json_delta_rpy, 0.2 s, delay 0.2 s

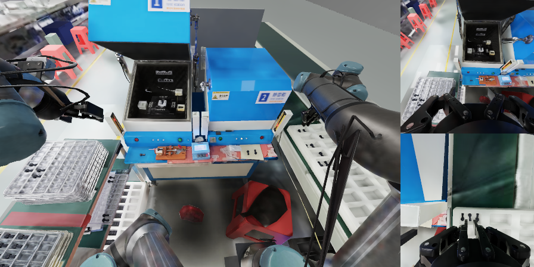R 577 -617 174, -1 0 -100, 6 -100 0, 19. L 374 316 423, 49 2 -87, 2 -100 -1, 88. Camera 33 -10 750, 65 -4 -76, -4 -100 2

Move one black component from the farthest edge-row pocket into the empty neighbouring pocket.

{"right": {"position": {"x": 0.2, "y": -0.7, "z": -15.6}}}
